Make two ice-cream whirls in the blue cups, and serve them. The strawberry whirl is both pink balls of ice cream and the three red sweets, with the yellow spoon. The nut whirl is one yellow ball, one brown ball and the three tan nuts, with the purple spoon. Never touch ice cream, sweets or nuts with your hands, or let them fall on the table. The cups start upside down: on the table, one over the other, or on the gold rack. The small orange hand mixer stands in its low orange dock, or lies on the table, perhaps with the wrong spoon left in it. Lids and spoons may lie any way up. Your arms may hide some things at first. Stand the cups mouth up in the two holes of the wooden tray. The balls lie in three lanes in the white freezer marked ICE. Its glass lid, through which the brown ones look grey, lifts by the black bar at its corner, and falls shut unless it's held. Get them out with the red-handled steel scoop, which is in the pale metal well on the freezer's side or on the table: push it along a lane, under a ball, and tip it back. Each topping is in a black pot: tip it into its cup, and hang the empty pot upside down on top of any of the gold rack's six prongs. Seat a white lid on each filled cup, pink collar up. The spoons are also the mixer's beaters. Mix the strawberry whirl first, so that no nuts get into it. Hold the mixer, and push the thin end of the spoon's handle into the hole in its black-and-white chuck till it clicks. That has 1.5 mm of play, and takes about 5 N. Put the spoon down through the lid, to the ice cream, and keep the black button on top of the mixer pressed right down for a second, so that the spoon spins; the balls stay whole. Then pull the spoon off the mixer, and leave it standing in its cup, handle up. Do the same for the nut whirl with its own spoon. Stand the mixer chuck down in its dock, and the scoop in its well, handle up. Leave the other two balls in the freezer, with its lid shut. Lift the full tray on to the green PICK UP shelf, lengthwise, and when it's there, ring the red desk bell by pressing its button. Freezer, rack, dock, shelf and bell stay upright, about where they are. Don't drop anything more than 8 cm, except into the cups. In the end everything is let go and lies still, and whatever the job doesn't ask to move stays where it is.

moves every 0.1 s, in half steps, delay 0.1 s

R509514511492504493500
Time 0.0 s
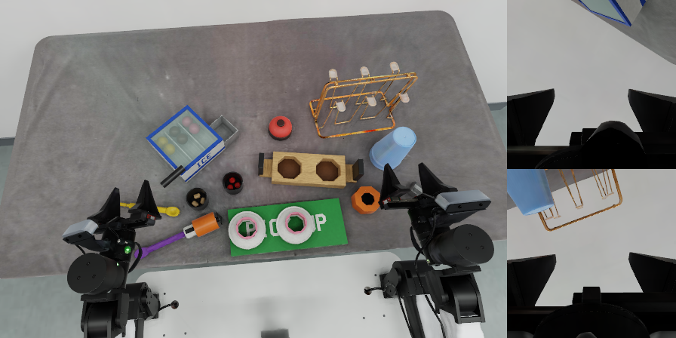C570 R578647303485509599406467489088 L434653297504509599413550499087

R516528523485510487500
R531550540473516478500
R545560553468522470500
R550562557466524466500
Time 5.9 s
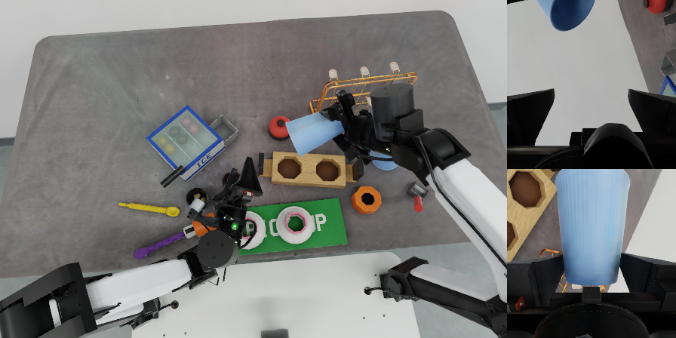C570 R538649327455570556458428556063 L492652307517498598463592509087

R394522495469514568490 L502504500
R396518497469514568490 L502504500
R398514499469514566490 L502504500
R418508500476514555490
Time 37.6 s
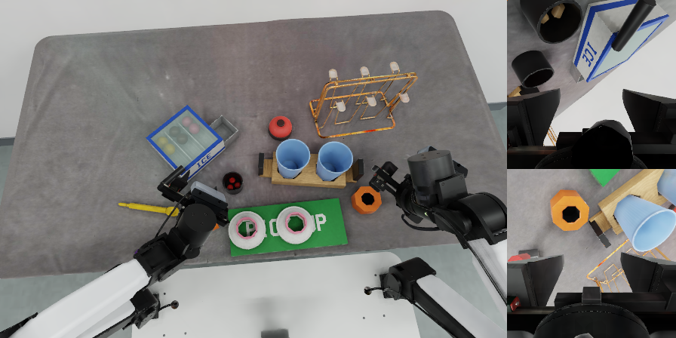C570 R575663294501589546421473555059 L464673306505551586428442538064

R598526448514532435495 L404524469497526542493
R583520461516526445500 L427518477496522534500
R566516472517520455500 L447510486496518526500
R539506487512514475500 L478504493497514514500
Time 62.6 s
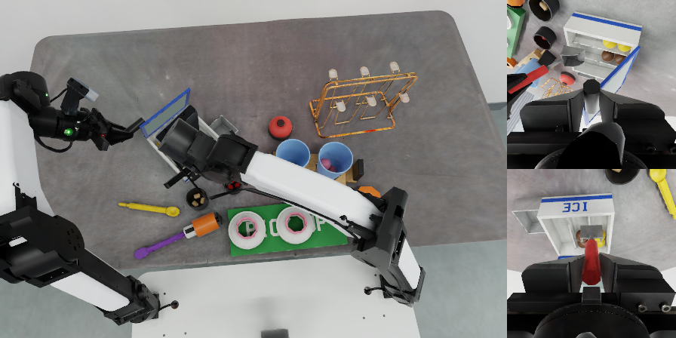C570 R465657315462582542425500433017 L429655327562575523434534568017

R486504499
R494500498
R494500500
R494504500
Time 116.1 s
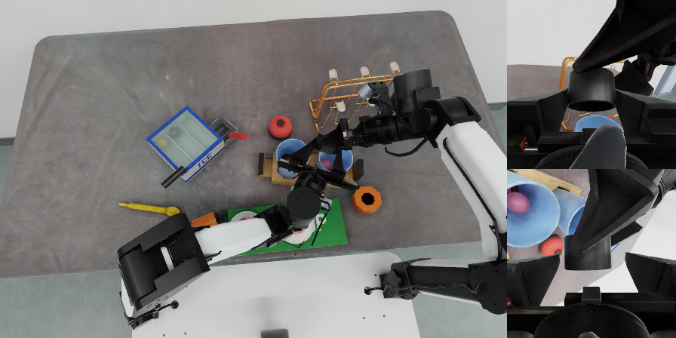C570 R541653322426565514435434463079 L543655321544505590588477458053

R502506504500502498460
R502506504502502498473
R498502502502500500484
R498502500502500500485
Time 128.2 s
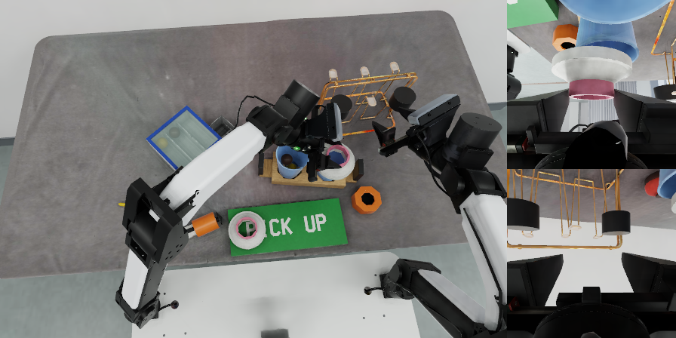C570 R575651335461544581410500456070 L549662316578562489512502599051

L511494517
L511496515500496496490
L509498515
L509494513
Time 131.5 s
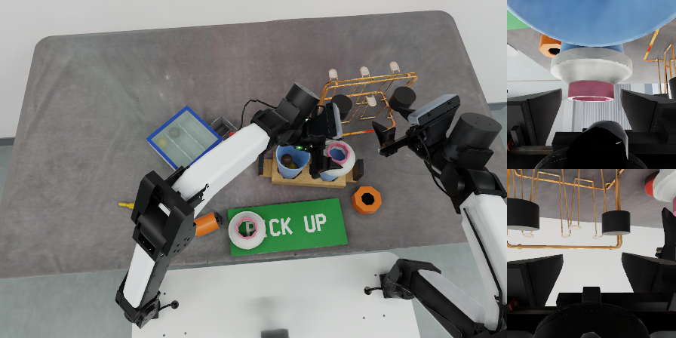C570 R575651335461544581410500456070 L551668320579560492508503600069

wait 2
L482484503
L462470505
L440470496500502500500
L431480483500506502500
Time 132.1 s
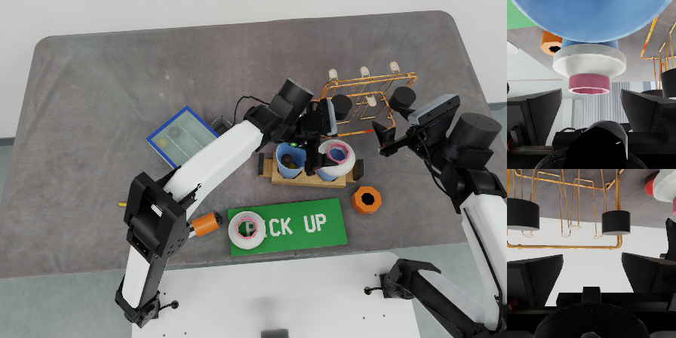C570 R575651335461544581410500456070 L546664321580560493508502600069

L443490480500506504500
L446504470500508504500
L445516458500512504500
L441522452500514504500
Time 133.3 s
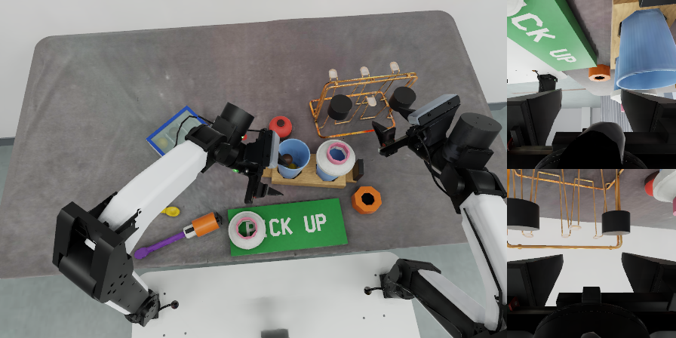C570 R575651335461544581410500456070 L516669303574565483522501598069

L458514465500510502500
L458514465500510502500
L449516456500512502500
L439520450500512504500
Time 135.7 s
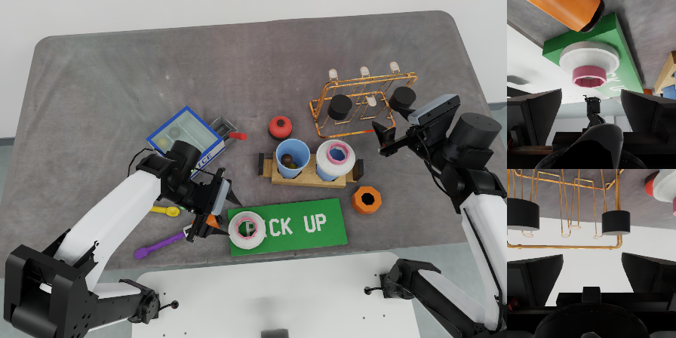C570 R575651335461544581410500456070 L488679283567569472538501593069

hold
hold
hold
L510510495
L523522491
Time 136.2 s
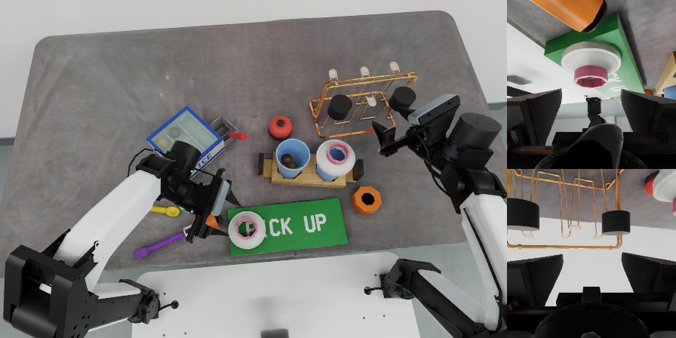C570 R575651335461544581410500456070 L488679282566569472538502592069

L531528492
L534532494
L532530494
L532530494
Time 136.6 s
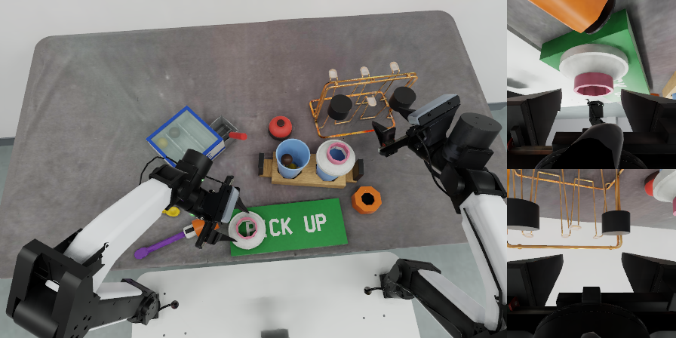C570 R575651335461544581410500456070 L493684279566569471539502592069

L520516499500498500466
L510506503500498500466
L504500504500498500480
L502502504500498500485
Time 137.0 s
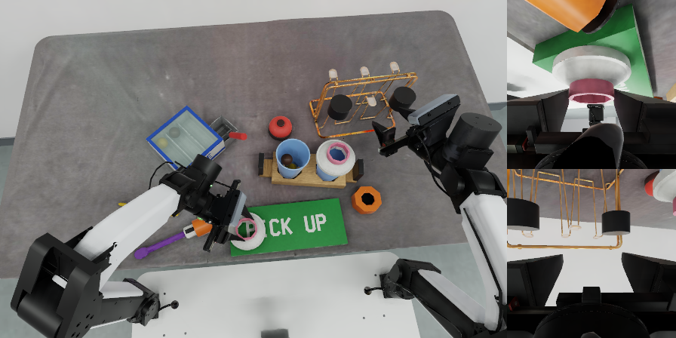C570 R575651335461544581410500456070 L496687278566569471539502592051

L502502504502498500485
L504500504502498500485
L502478502
L500456502
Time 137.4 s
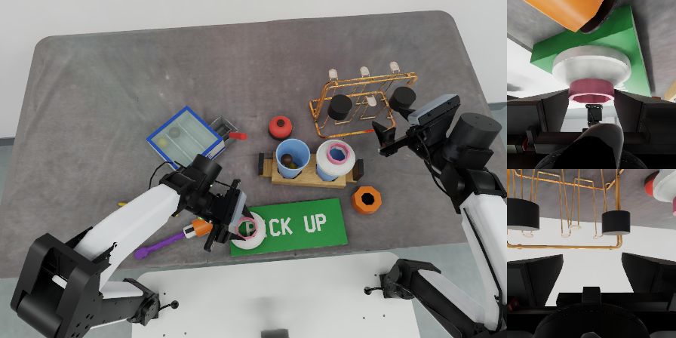C570 R575651335461544581410500456070 L496687279566570472538502593051

L517430521500498498490
L530420538498494498490
L540418555496490500490
L544420561496488502490
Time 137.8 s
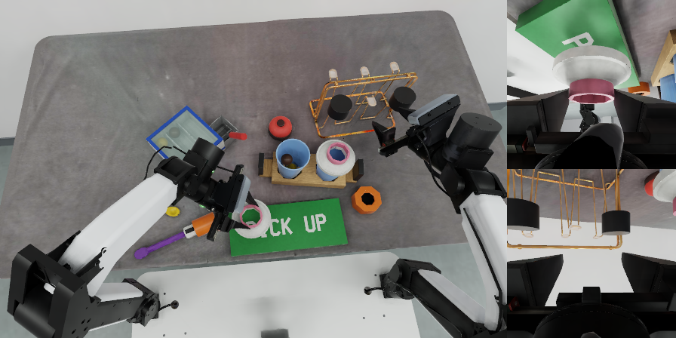C570 R575651335461544581410500456070 L500674285567570475535499594051

L542438559496490502490
L537456553496490500490
L535466550496490502490
L524476532498494500490
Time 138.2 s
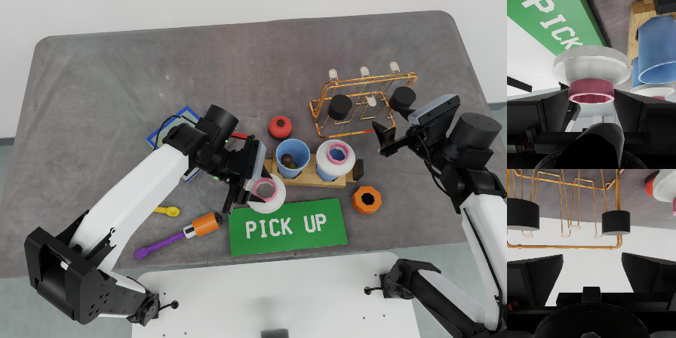C570 R575651335461544581410500456070 L508662298569570479529500596051

L526486534498494500490
L535488548498492500490
L544486561498490500490
L528492538498494500490
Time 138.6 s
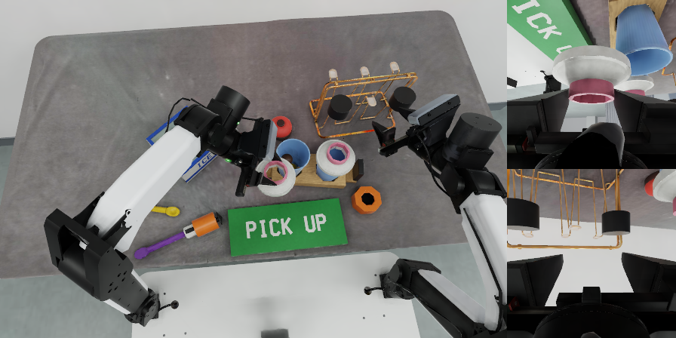C570 R575651335461544581410500456070 L514659307569570482524501597051

L524502532498494500490
L528504536498494500490
L529506540500492498490
L526504534500494498490
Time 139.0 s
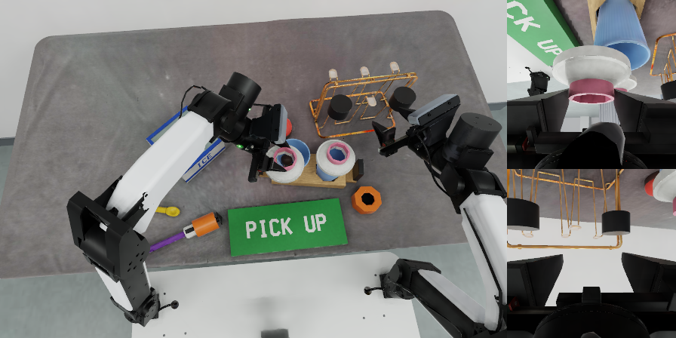C570 R575651335461544581410500456070 L519660314570570484520502598051

L522500528
L519502521500496498490
L515504517
L515504517
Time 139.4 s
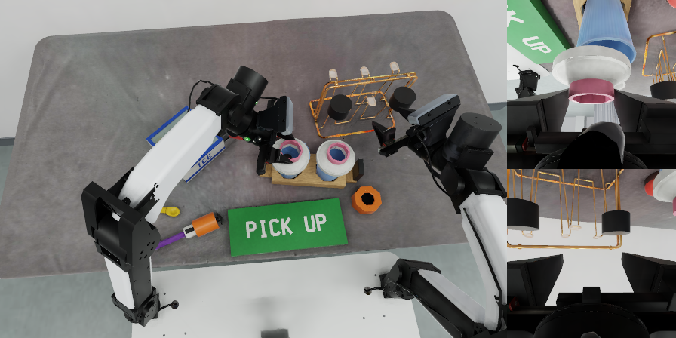C570 R575650335461544581410500456070 L522661318570570486517502599051

L513502515
L513502515502498498490
L513502513
L511502513
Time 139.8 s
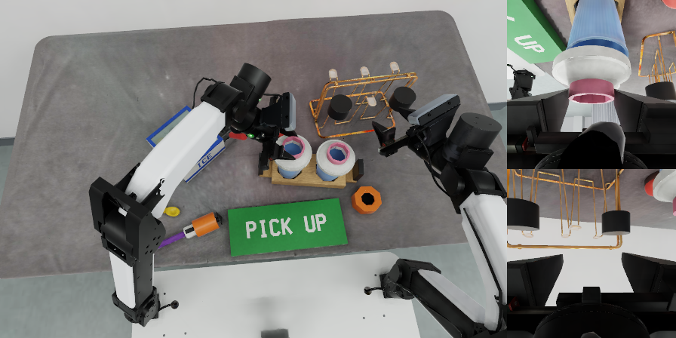C570 R575650335461544581410500456070 L524661321570570487516502599051

L507500509
L506500504
L504498502
L504500502
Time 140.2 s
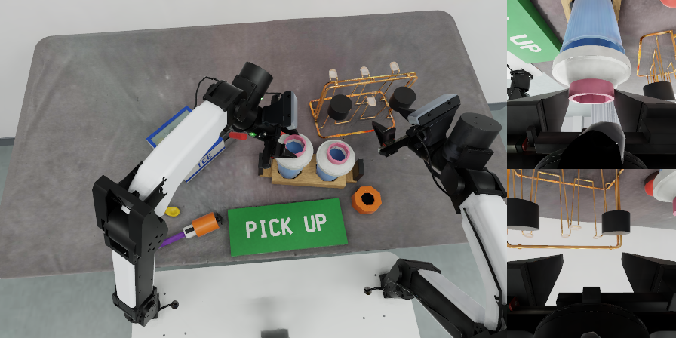C570 R575650335461544581410500456070 L524662322570570488515502599051

L504500502
L504500502
L504500502
hold
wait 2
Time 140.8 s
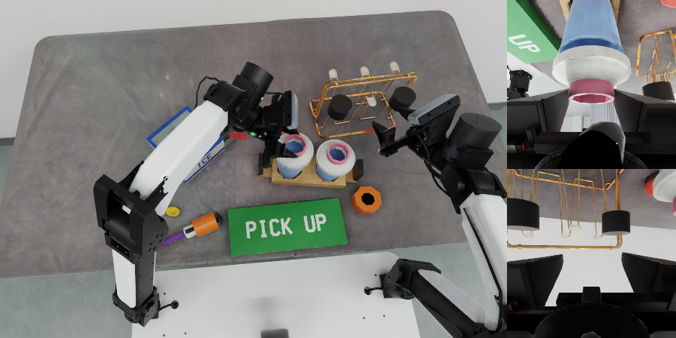C570 R575650335461544581410500456070 L525662322571570488515501599051

hold
L500508500
L500518500
L500522498
L500514500
L500510500
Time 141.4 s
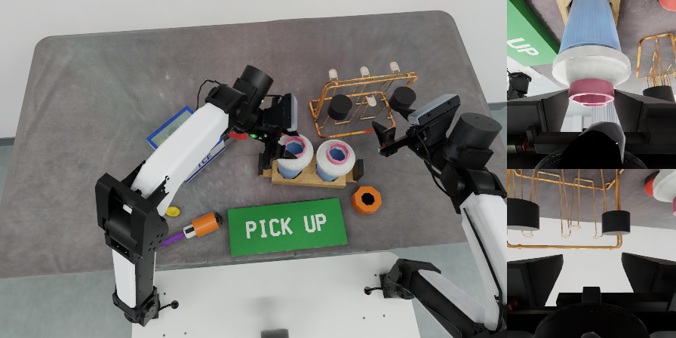C570 R575650335461544581410500456070 L525664322571570488515501599051

L500514498
L500518498
L500518498
L500514500
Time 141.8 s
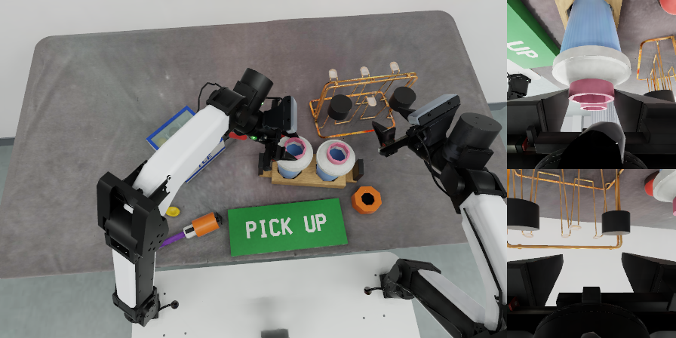C570 R575650335461544581410500456070 L525667322571569488515502599051

L498508502
L498504502
L498504500
hold
hold
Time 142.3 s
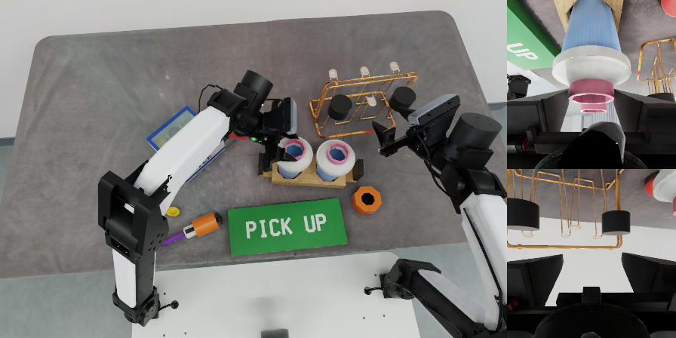C570 R575650335461544581410500456070 L525668322571569488515502599051

hold
hold
L500502500500500502519
L500502500500498502519
L498502500498498502513
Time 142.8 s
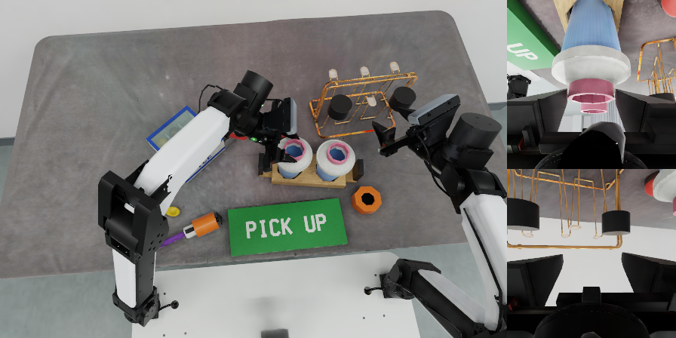C570 R575650335461544581410500456070 L525668322571569488515502599062

hold
hold
hold
hold
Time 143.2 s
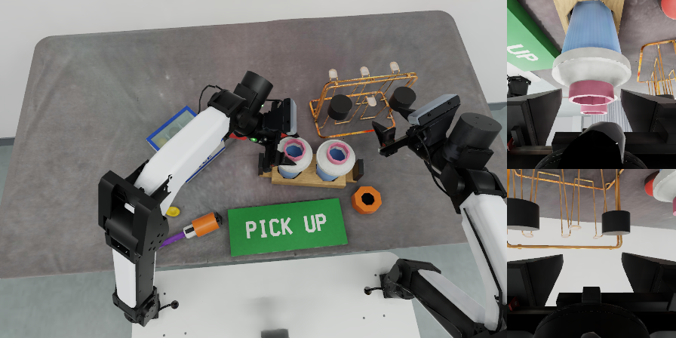C570 R575650335461544581410500456070 L525668322571570488515502599069

R485504491494506504500 L484484503
R467506484486512505500 L468468506
R442514470469524512500 L441454506504500500500
R425520459457534515500 L426444501510502501500
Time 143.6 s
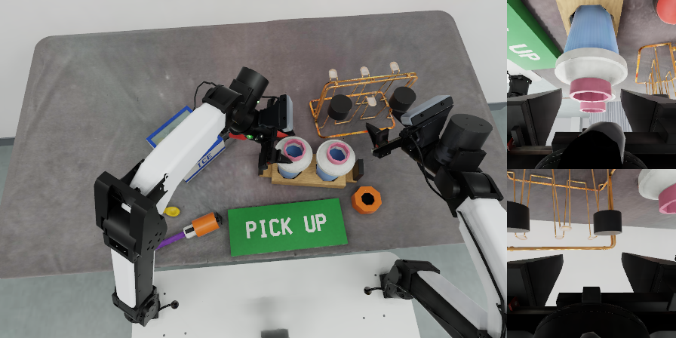C570 R570651333463548580409496459070 L521665323570571488514503599069

R409522450451544519500 L405452488520500505500
R405524446445550518500 L391466477525500510500
R406526442443552520500 L383474478531498514500
R408528440443554518500 L383476480535498516500
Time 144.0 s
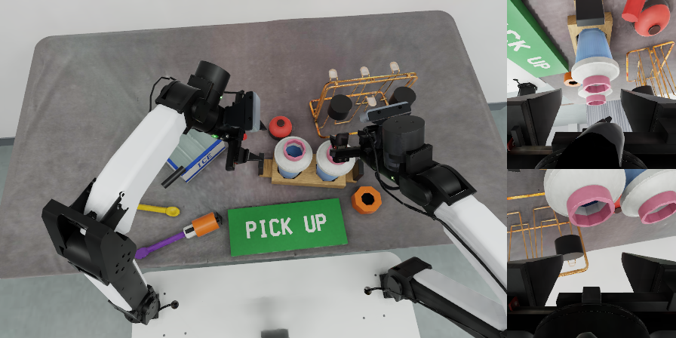C570 R549653323472568568404477484070 L502656321567574499512491599069

R406526440445554518500 L383478480535498516500
R404524439445552518500 L383476478535500516500
R401522445445550520500 L381478478533500516472
R397522449444546524500 L383478476533500516472
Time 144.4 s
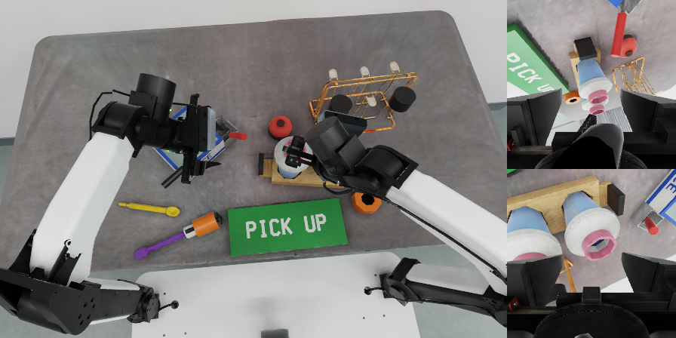C570 R527657312479586547408466521070 L479651318559579517511471595063

R395530447444546524500 L391480477533500514484
R395536445445544520500 L399480479531500514500
R400546443447544516500 L423484483523502512500
R404554441447544512500 L447488484516504507500
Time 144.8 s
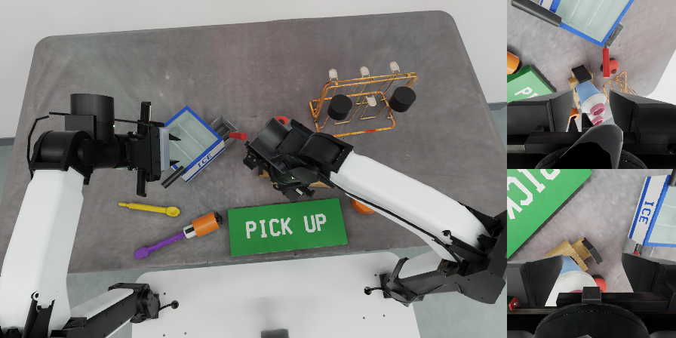C570 R505663302473594521424466555070 L458647314551578535512453588041

R410562440447542510500 L477494488508504503500
R412568440449540509500 L495496492
R418572442451538507500 L504498494
R422574445453536507500 L504500494
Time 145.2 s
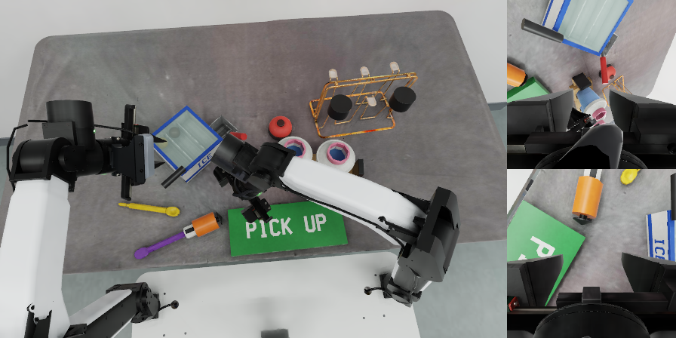C570 R486674291468595496442483580070 L453646313549578539514449585041

R441562460464530506500 L504498494
R454548473474522504500 L504498494
R479528489488514501500 L502498496
R496518494494506498500
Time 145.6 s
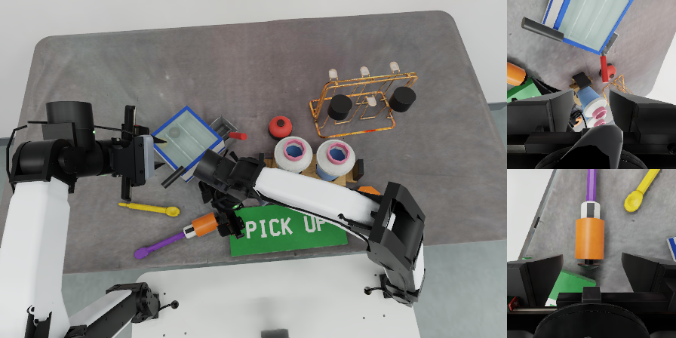C570 R475684284461590483456498590070 L453645313550578538514449585041

R506510498498504496500
R508510499498502494500
R508510499498502494500
R508510499
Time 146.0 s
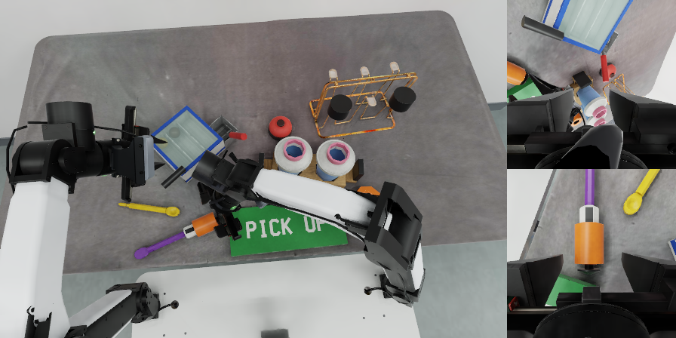C570 R474684283460590483458499591070 L453645313550578538514449585041

R506508498
R506506498
R504504500
hold
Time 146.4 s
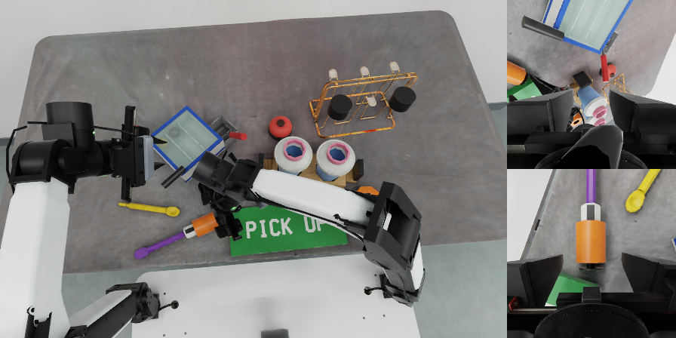C570 R474685283461590482458500591070 L453645313550578538514449585041

hold
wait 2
R494516498
R488530495
R482540493
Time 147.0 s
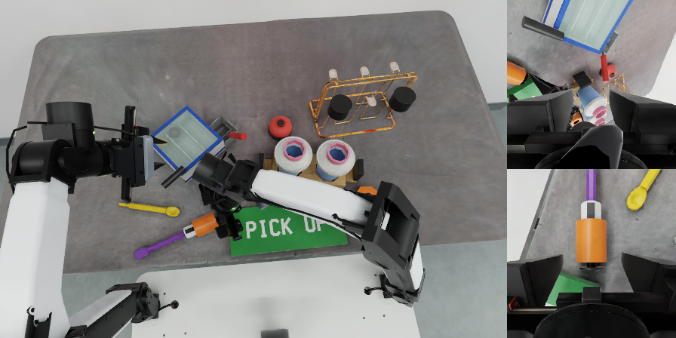C570 R474687283462591482458501591070 L453645313550578538514449585041

R478540493
R478538495
R480538495
R488522497500500502460
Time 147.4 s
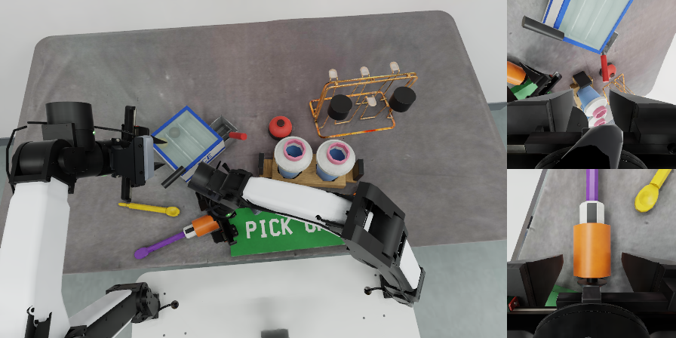C570 R471695281463591482458501591070 L453645312550578538514449585041

R494508500500500502460
R496498500500500502470
R496498500500500502486
R496498500500500502485
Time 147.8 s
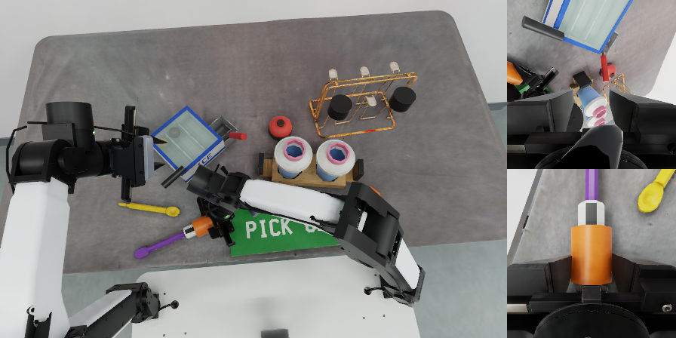C570 R470697281463591482458501591042 L453645312550578538514449585041

R498498500500500502485
R498474500
R498448502
R511420517508512503490
R520406533516524505490
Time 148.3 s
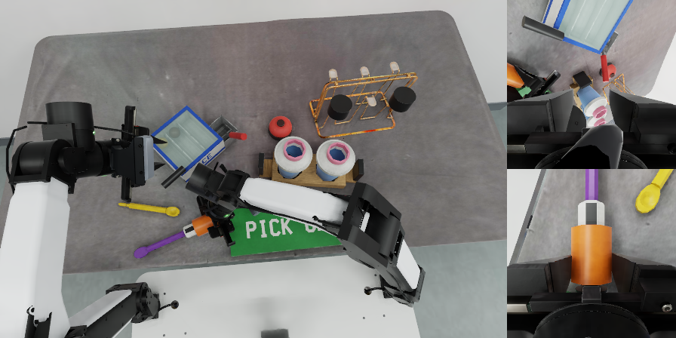C570 R471693281463591483460501591042 L453645312550578538514449585041

R542416559524542504490
R559432576530556500490
R562432588536562500490
R554424592542560503490
